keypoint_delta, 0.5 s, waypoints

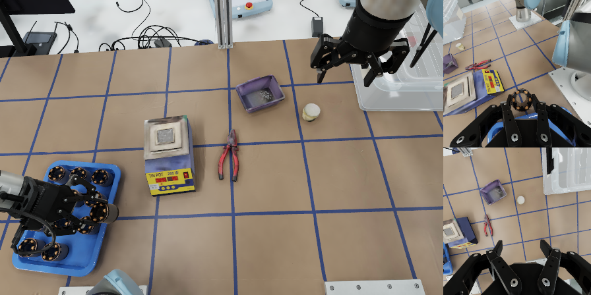R 224 427 337, 1 100 0, 99 -1 -15, 87. L -341 615 111, 56 83 -7, -32 14 -94, 51. Camera 793, -5 91 41, 100 6 0

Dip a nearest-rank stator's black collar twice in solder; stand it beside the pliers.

L563439543581438574528458502
